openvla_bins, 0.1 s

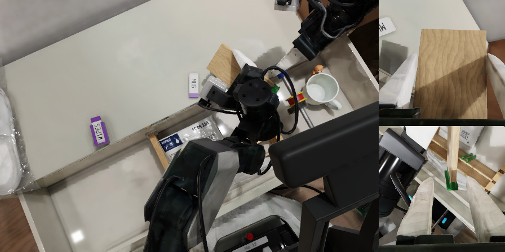R 190 -125 616, -52 50 69, 49 -48 72, 37. L 87 -131 683, -30 -74 60, 41 -67 -62, 76. Camera 762, 0 -19 -98

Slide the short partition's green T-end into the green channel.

128 128 128 128 129 128 93 128 128 128 128 128 128 92
